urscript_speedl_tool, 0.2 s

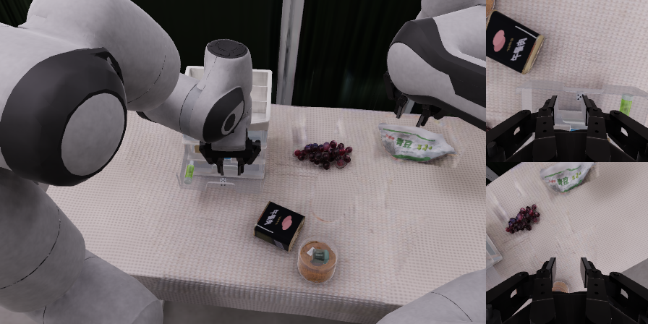R 316 553 562, 10 99 14, 81 0 -59, 32. L -26 761 597, 0 100 0, -100 0 0, 32. Camera 910, 0 78 63, 100 0 0

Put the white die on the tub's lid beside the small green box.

speedl(in_tool([0.000, 0.000, 0.000, 0.00, 0.00, 0.00]), a=5) # right
rq_move(159) # right
speedl(in_tool([-0.025, 0.028, 0.002, 0.00, 0.00, 0.00]), a=5) # left
rq_move(160) # left
